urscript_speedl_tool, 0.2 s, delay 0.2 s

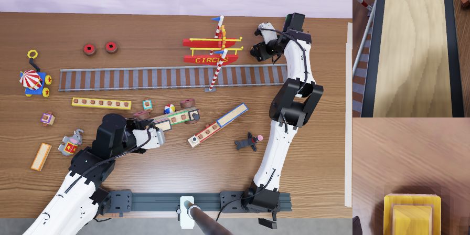R 362 891 556, -25 87 43, 87 1 49, 64. L -60 745 191, 60 60 53, 25 50 -83, 31. Camera 912, 2 96 28, 100 -2 0

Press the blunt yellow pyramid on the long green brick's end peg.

speedl(in_tool([-0.002, -0.001, 0.000, 0.00, 0.00, 0.00]), a=5) # right
rq_move(89) # right
speedl(in_tool([0.000, 0.000, 0.000, 0.00, 0.00, 0.00]), a=5) # left
rq_move(255) # left
